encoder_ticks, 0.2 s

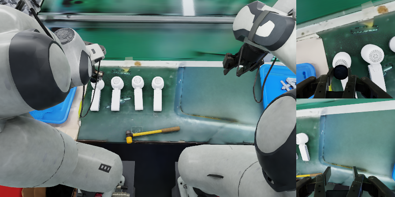R joints 0 -22 -22 -147 1 123 -21, 378 -313 231, 0 17 -98, 1 -98 -17, 53. L joints -12 -6 23 -161 2 166 24, 428 274 106, 21 0 -98, -25 -97 -5, 36. Camera -99 -5 907, 47 3 -88, 2 -100 -2
2053,1799,1795,372,2063,3444,1804,53,1914,1983,2309,222,2067,3941,2324,36

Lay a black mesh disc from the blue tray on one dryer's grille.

2053,1799,1795,372,2063,3444,1804,54,1895,2037,2311,242,2013,3963,2359,0
